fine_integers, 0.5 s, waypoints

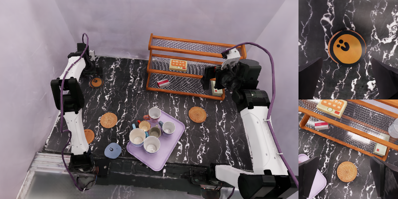R 380 -244 323, 84 28 -46, 32 -95 0, 90. L 523 404 71, 43 8 -90, 18 -98 0, 89. Camera -93 7 893, 50 3 -86, 9 -100 1
37952,-24396,32265,-25122,-4113,-15326,8980,52268,40413,7112,-30085,-2801,-6935,8940

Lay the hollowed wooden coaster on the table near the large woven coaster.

37950,-24384,32290,-25112,-4120,-15334,8980,31132,38068,7177,-30084,-2958,-6818,8980
